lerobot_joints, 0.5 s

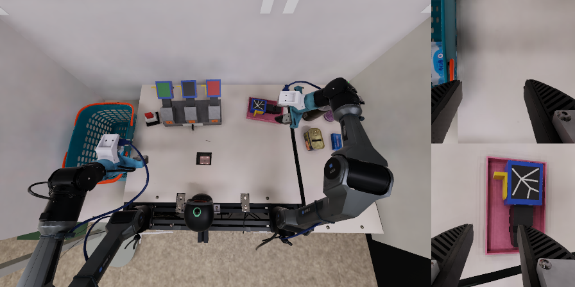R joints -15 112 -91 25 68 -104, 432 -297 97, 20 34 -92, 98 -16 15, 50. L joints 1 56 -40 -1 57 4, 216 297 121, 38 0 -93, 0 -100 0, 68. Camera 111 -27 698, 28 1 -96, 1 -100 -1
{"right_j1.pos": -15.2, "right_j2.pos": 112.4, "right_j3.pos": -90.6, "right_j4.pos": 24.9, "right_j5.pos": 68.2, "right_j6.pos": -103.7, "right_grip.pos": 51, "left_j1.pos": 1.3, "left_j2.pos": 56.0, "left_j3.pos": -40.4, "left_j4.pos": -1.1, "left_j5.pos": 56.9, "left_j6.pos": 3.9, "left_grip.pos": 71}

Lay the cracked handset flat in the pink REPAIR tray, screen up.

{"right_j1.pos": -16.6, "right_j2.pos": 108.2, "right_j3.pos": -86.2, "right_j4.pos": 25.2, "right_j5.pos": 67.6, "right_j6.pos": -105.2, "right_grip.pos": 52, "left_j1.pos": 1.3, "left_j2.pos": 56.0, "left_j3.pos": -40.4, "left_j4.pos": -1.1, "left_j5.pos": 56.9, "left_j6.pos": 3.9, "left_grip.pos": 70}
